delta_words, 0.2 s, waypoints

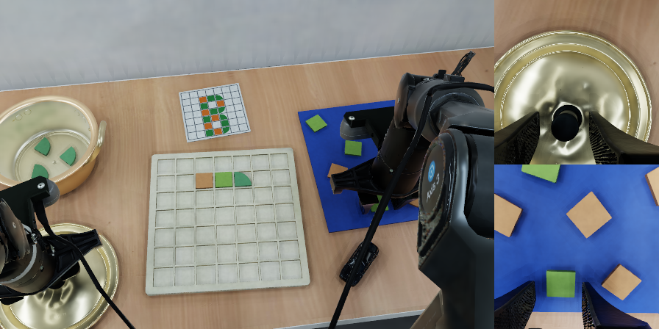R 193 636 320, 0 100 -2, 99 1 13, 43. L -259 618 205, -9 98 18, 89 0 45, 44. Camera 655, 0 86 52, 100 0 0

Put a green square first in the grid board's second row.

R right 1 down 1 cw 1 open 1 L right 0 tipaway 0 close 1
